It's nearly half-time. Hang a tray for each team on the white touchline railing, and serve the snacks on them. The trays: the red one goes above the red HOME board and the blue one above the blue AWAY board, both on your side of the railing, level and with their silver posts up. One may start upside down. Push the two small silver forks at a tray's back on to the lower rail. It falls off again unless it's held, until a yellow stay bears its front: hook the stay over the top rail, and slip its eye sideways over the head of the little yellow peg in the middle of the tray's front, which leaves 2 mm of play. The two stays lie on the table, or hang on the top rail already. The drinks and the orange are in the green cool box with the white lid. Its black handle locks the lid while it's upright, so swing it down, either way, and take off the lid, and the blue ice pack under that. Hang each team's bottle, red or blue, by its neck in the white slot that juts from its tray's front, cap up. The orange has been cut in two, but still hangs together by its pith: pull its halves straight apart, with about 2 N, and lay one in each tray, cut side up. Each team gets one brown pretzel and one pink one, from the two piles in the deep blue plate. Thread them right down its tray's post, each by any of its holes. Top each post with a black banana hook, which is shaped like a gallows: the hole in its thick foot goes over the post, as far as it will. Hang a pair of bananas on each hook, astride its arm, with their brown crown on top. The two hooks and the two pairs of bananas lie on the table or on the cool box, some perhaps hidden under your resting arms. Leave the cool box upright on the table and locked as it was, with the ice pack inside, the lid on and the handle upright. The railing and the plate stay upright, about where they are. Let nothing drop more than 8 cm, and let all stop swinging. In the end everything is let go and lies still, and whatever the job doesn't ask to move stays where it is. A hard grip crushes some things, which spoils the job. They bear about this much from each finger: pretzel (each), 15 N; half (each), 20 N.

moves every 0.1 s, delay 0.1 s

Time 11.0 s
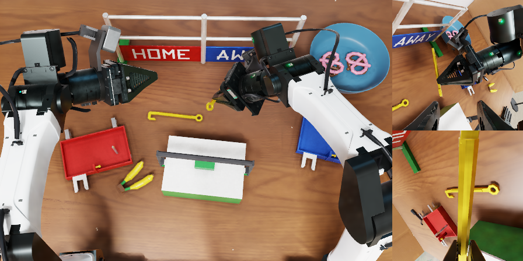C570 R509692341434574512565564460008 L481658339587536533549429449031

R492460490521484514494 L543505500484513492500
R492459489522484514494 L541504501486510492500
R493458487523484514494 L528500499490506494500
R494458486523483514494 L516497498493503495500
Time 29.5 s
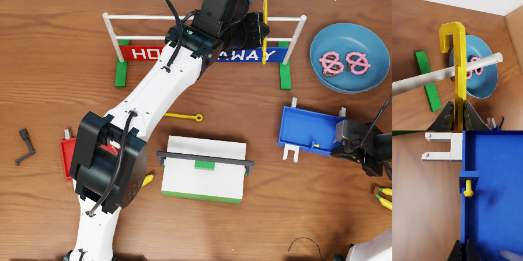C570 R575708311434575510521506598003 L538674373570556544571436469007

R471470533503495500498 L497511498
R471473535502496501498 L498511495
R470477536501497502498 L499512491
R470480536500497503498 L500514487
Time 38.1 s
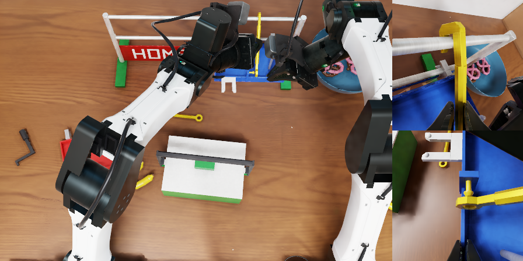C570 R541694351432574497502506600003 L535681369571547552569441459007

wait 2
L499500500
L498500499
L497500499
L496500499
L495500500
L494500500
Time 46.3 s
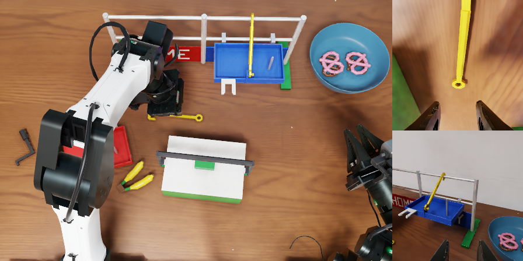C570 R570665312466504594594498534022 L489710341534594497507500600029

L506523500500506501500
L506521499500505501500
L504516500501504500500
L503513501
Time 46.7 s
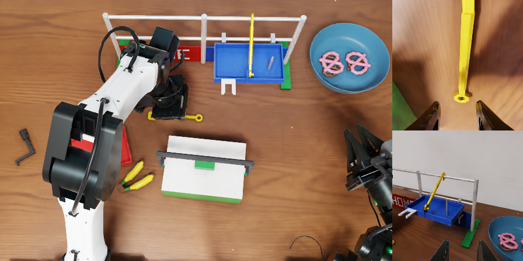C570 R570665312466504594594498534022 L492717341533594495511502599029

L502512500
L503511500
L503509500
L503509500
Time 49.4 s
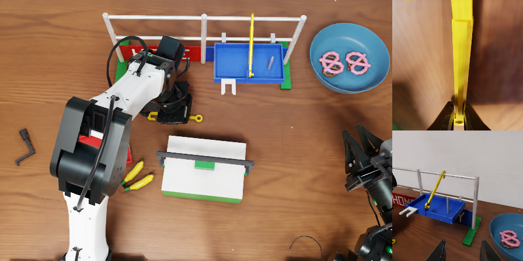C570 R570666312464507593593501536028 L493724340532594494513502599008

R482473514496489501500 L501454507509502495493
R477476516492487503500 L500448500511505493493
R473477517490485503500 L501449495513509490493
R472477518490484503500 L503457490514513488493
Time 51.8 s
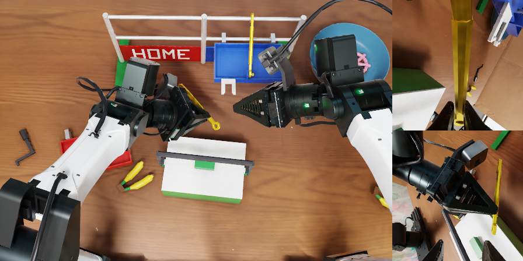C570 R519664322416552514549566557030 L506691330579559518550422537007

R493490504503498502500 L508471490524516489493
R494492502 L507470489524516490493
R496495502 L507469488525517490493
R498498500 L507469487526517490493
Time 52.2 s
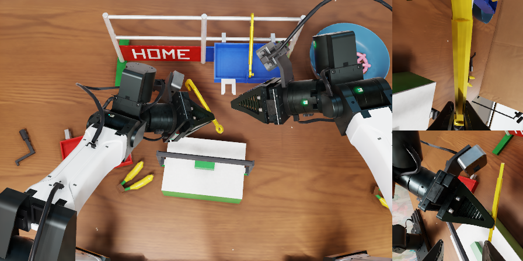C570 R518662323415551514549565559030 L509686327586548518546412513007

R499499500 L506470486527517489493
R499498500 L505472485526516490493
L504474485523515491493
L503476487520513492493
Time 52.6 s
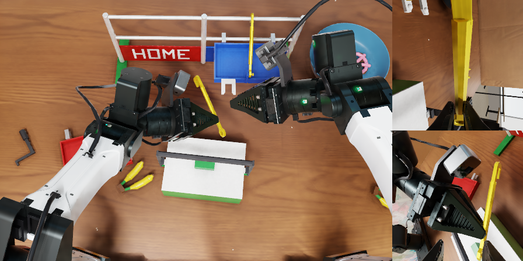C570 R517662324415550514548565559030 L511681324592537515539409487007

L501479491515510494493
L501480491514509495493
L501480491514508494493
L500480491515508494493
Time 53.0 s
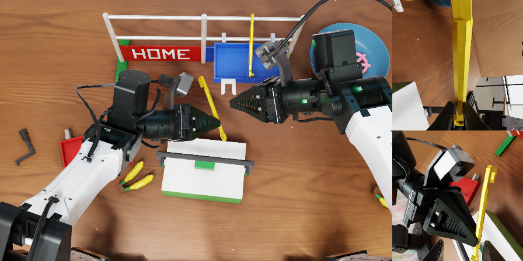C570 R517661323414550514547565559030 L511678321594532512534410472007

L500480490515509494493
L500482492513508495493
L500483495511506495493
L499485497508504496493
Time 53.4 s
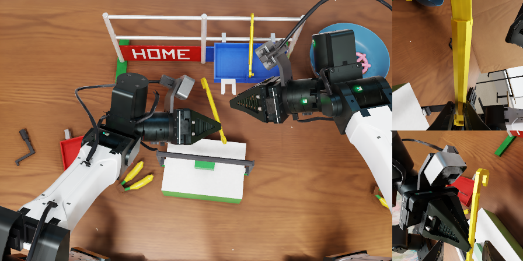C570 R517661323414550514547565559030 L512677319595529510530412464007

L499486497506504496493
L499486498506503497493
L499486498506503497493
L499487499505502497493
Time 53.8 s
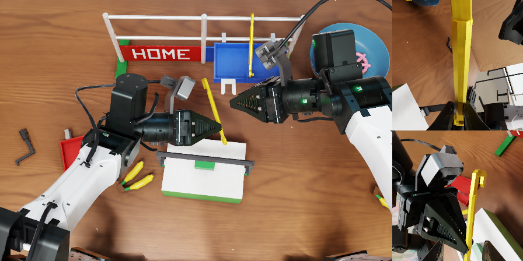C570 R517661323414550514547565559030 L512676318596527509528412461007

L499491501504502498493
L499495501
L500497502
L500498502
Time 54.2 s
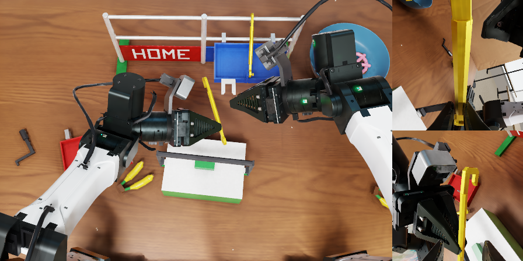C570 R517661323414550514547565559030 L512674318597525508526413457007

L500498502
L500498503
L500498502
L501497502
L501498502
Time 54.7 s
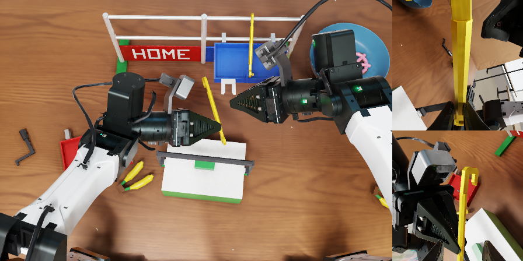C570 R517661323414550514547565559030 L511674318597525508526413457007

L501499502
hold
hold
hold
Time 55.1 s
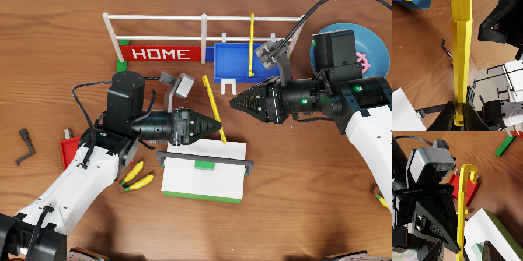C570 R517661323414550514547565559030 L512673318597524508525414456007

hold
R491505499500502500500
R484509499501504500500
R487514495496505499500
R492518492492505498500
R494514496494505498500
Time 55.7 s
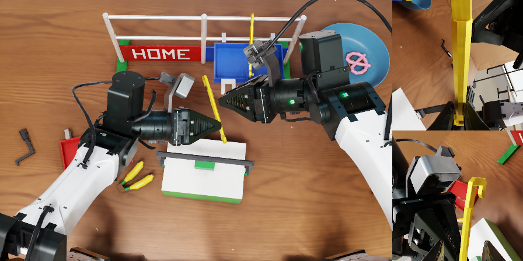C570 R512662325414548516546563563030 L512673318597524508525414456007

R493513496495504498500
R495514496495504498500
R496515496495503498500
R497516496495503498500
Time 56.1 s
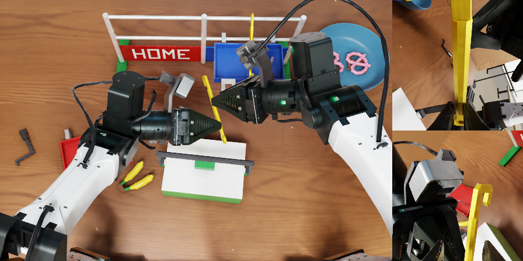C570 R508663325414548517547562563030 L512673318597524508525414456007

R496517497495503498500
R496519497494503497500
R497519498494503497500
R499519498494503497500
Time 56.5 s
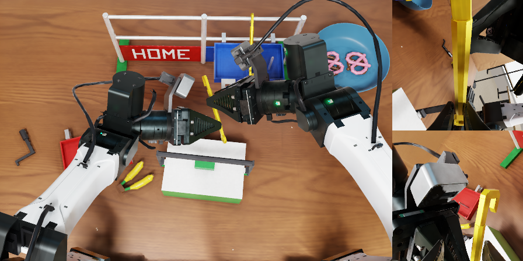C570 R506663326414547518547562563030 L512673319597525508526414457007

R500517496494502498500
R501516495494502498500 L500498499
R501516495494502498500 L500498499
R501516495494502498500 L500498499
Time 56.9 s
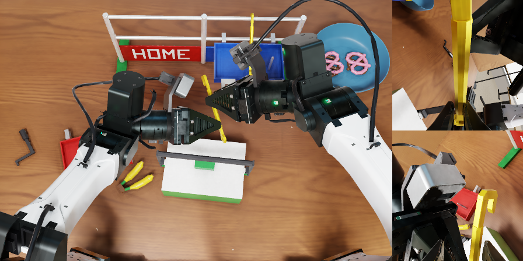C570 R506664326414548518548562562030 L511674319596525509527414457007

R501516495494502498500 L500499498
R502512497495502498500 L500499498
R502507499497502499500 L500499498
R501503500
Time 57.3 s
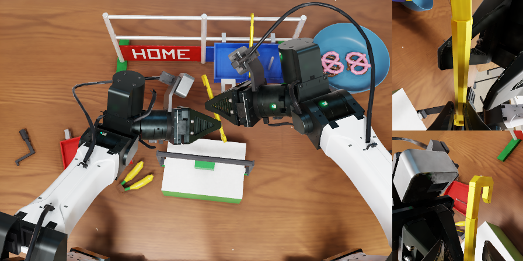C570 R506667325415550517549564559030 L512673319596525509526414457007

R501502499
hold
hold
R500498500501499500471
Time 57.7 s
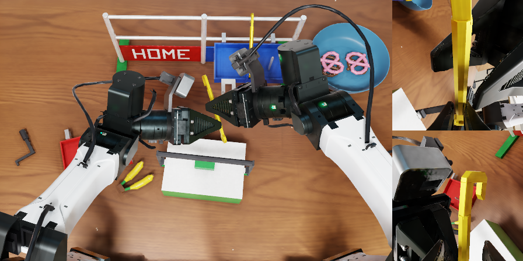C570 R506668325415550517550565558030 L512673319597525508526413457007

R500498500501499500471
R500498500501500500491
R500498500501499501494
R500498500501499500494
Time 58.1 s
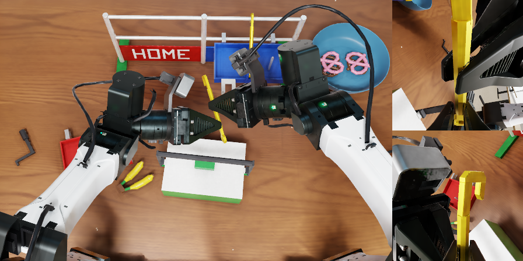C570 R506668325415551517550564558007 L512673319597525508526414457007

R500498500501499500494
R500498500
R500498500
R500498500
R500498500
R500498500
R500498500
R500498500
R499498501
R500498501
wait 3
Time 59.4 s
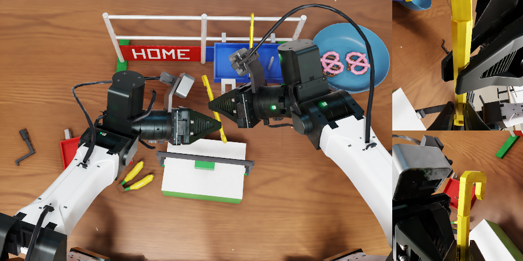C570 R506668325415551517550564558007 L512673318597524508525414456007

hold
L500501500499499500540
L500501500499499500540
L500501500499499500530
L500502501499499500507
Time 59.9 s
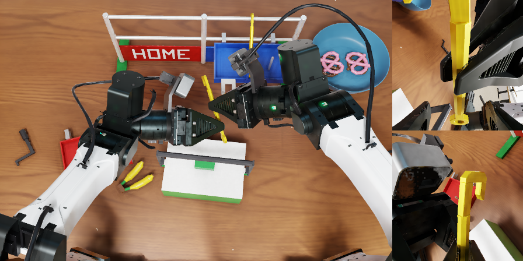C570 R506668324415551516549563559007 L512673318597524508525414456047

L499502501
L499503500
L500503500
L500503499
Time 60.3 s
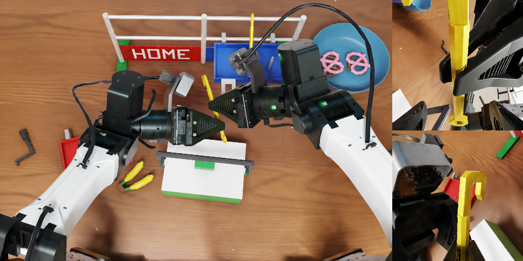C570 R506668325415551516549563559007 L512672319597524509525414456051

L486498504500498500500
L473492509502495500500
L477490507503497500500
R492496513500502500494 L479489499506499500500
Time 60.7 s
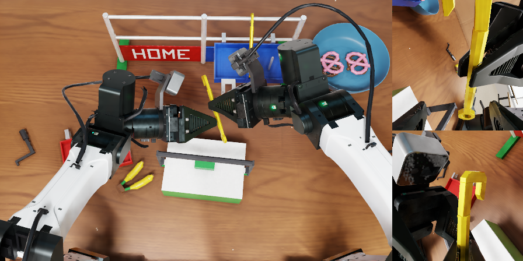C570 R506668325415550516549564559007 L506673321596526514529413460051

R485492525 L477490494506500501500
R486494524 L479489495507500501500
R485498526499505498494 L480493496508498503500
R483500531498507496494 L480497497507496505500
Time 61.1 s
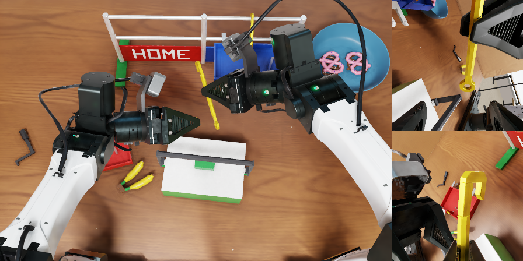C570 R502665332415549517549564559007 L499672320594529518534414462052

R483500534498508495494 L479500498507494506500
R483503536497510495494 L477505499507491508500
R483506536497511495494 L475512499504489510500
R483506534497511495494 L476515499502489511500
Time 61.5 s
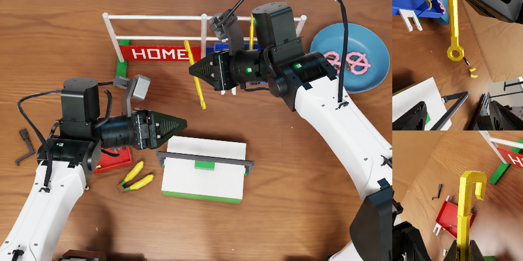C570 R496664343417551522554564555007 L492671319590533527542418460052

R482509534496511495494 L475516500502489512500
R481509536496512495494 L474518499502488513500
R482510534497512496494 L474517499502489512500
R482513534497513496494 L474518497502489513500
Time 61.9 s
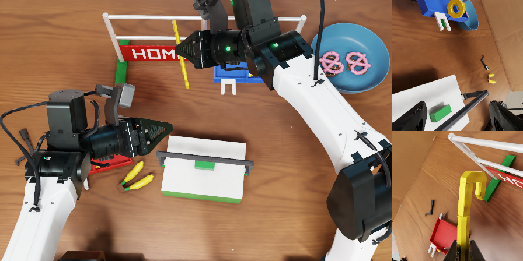C570 R489665355421554527560564548007 L484674318582542539555424465052

R481514534497513496494 L472519496501489513500
R481513533497513496494 L474519495501489513500
R485517531496515496494 L469521494500488515500
R489518531495517496494 L465524491498486517500
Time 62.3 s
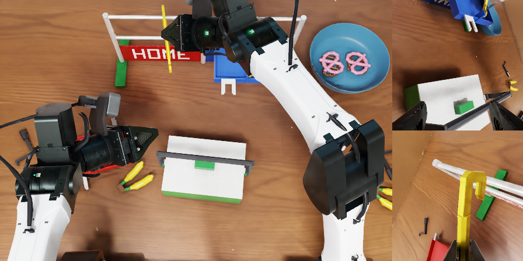C570 R482668366425556534566564540007 L475678317571551549568432472052

R495515522496514496494 L461527489498485519500
R500511512497510497494 L459527487498485520500
R502506505499506497494 L458528485496485521500
R502503503500504498494 L458528484495486521500
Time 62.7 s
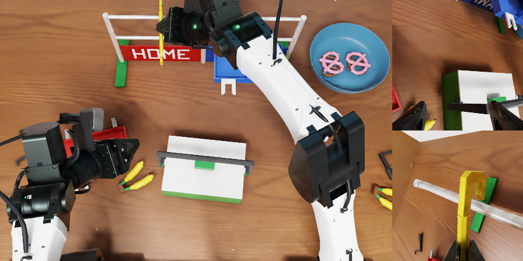C570 R479671372430559539571564530007 L464685313552562559582445486052

R501503502500503498494 L471522490496491516500
R501504501500503498494 L471522488494491516500
R500503500 L468524484493490517500
R500503500 L472522485493491515500
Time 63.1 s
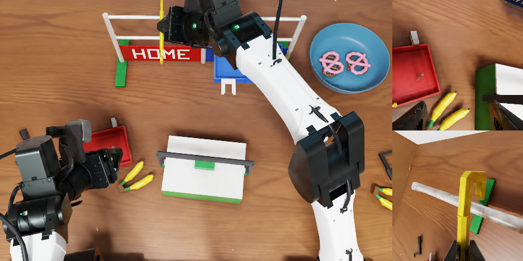C570 R479671372431560541572564528007 L454690309533571562591459498052

R500502500 L469522485492491517500
R501502500 L465522483491490518500
L471520485491492515500
R500502499 L471518488491492515500
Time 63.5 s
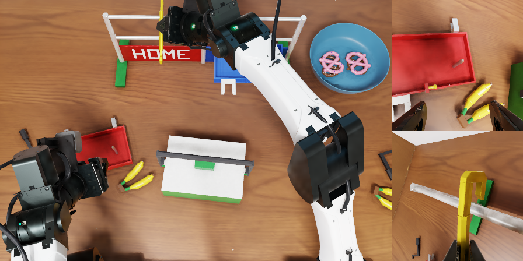C570 R479671372432560542572563528007 L445695304515579560596474511052

R500502499 L472516490492492515500
R500502499 L471517489491492515500
R500502499 L479515490492494511500
R500502499 L483516492493496508500
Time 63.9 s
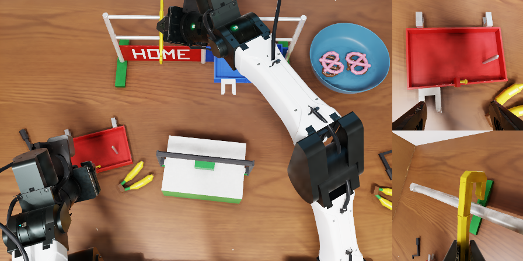C570 R479671372432560542572563528007 L438698302500582557597487519052

R500502499 L487517493494497506500
R500502499 L489518494495497505500
L491516494495498505500
L491515494495498504500
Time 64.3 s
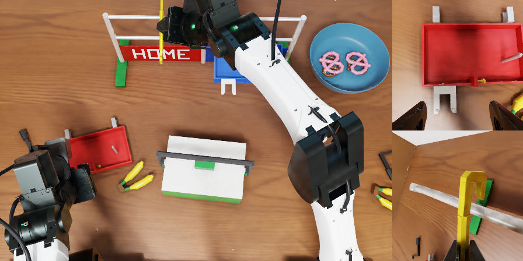C570 R479672372432560542573563528007 L434701302493584555597493523052

L492514495495498504500
L492515495495498504500
L493514495495498504500
L495512495496499503500
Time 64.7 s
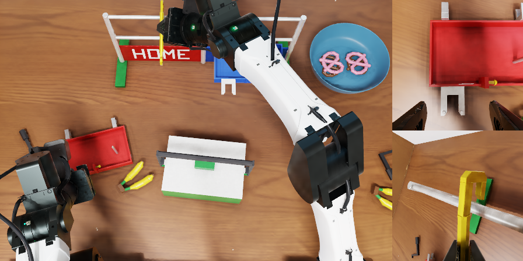C570 R479672372432560541573563528007 L432704301488584553597497525052

L497509495496500502500
L498507496496500501500
L499506496497500501500
L499506497497500500500
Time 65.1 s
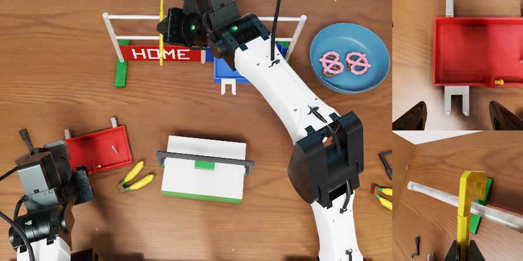C570 R479672372432560541573563528007 L431705301487584552596499526052

L499506497497500500500
L499506497497501500500
L499504498
L499502499
L500501499
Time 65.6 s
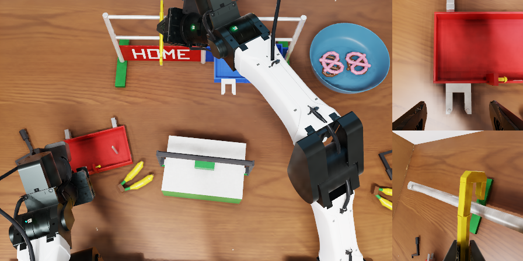C570 R479672372432560541573563528007 L431706300487585550597500526052

hold
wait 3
L500508500
L499517500
L501523499
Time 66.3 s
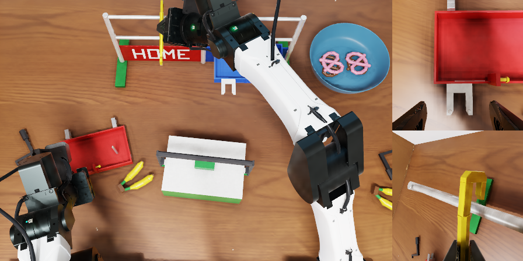C570 R479672372432560541573563528007 L431708300486585551597500526052

L503523498498501500500
L503514499
L501511500
L501511501
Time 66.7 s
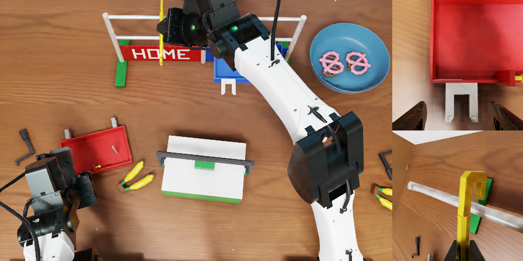C570 R479672372432560541573563528007 L430714300486586550597500526052

L501510500
L502509499
L501507501
L501508501
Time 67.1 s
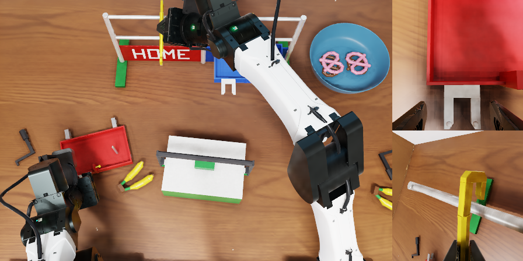C570 R479672372432560541573563528007 L430717300486586550597500526052

L502509500
L502509500
L502508500
L502505500
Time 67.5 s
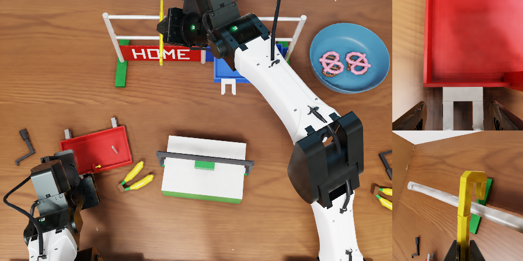C570 R479672372432560541573563528007 L430720300486586550596500526052

L502502500
hold
L501500502
L501500502
hold
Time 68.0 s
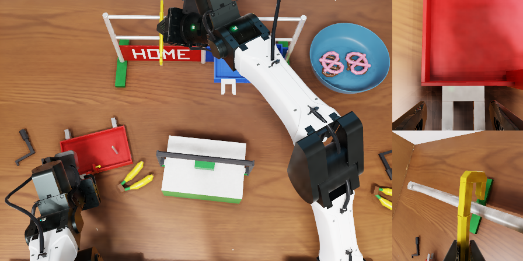C570 R479672372432560541573563528007 L430721300486586549596500526052

hold
hold
hold
L500500500500500500460
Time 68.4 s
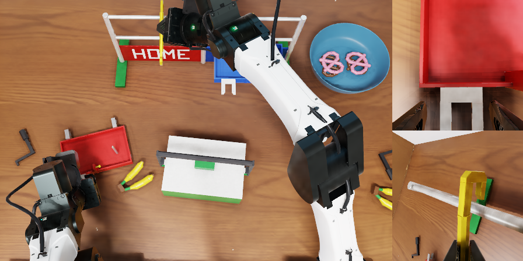C570 R479672372432560541573563528007 L431721300486586550597501526052

L500500500500500500460
L500500500500500500470
L500500500500500499469
L500499500500500499469
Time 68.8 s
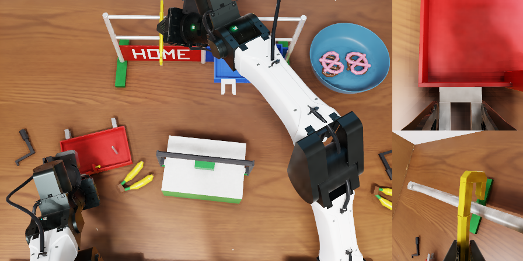C570 R479672372432560541573563528007 L431721300486586550597501526032

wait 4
R502501502501500500494 L501484501
R504502503502500501494 L501469501
R505502503 L500466504
R506502503 L502459518503502502490
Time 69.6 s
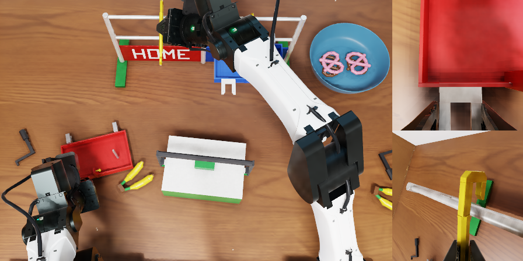C570 R479674372432560542573563528007 L432718296488589543597501526032

R504498503 L505453528502504503490
R503499503 L507449533502505504490
R503501503 L512457535502504502490
R503502503 L518464535503505500490
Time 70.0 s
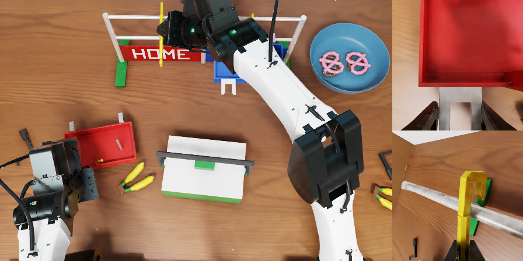C570 R479675373432559542572563528007 L436707303491591541598502517032

R503504503 L522467536503505498490
R504504502 L525470535503505498490
R504503502 L527470537504506498490
R504502502 L529473536503506498490
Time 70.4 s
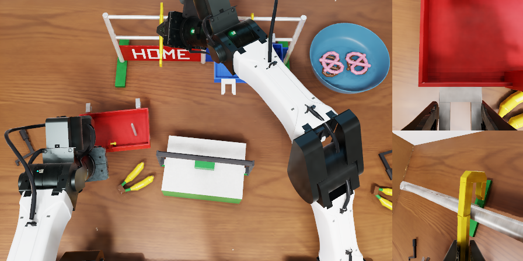C570 R479675373431559542572563529007 L443702311496592539600500509032

R502501499 L529476537502507500490
R501502495 L529479539501508502490
R501503492 L528480539501508503490
R502504491 L525482542503505503490
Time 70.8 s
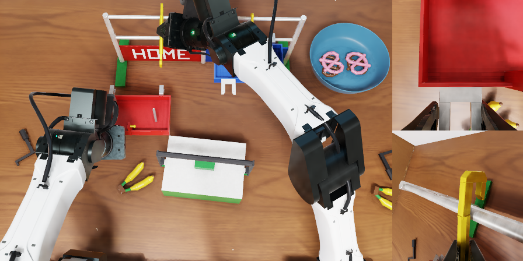C570 R479676373431558543572563529007 L454698321500593536600500498032

R502503491 L522482542506502501490
R501502491 L518483539507499500490
R501502493 L514484534507498500490
R501501496 L509484532508497499490
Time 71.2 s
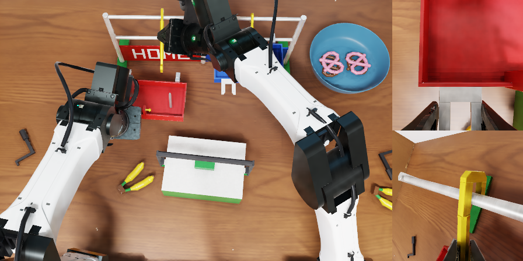C570 R479677370431558542572563530007 L461697330501594535600502493032

R501500497 L505484529508497499490
R501500498 L503484527508497499490
R502500498 L502485525507497499490
R502500498 L501485523507496499490
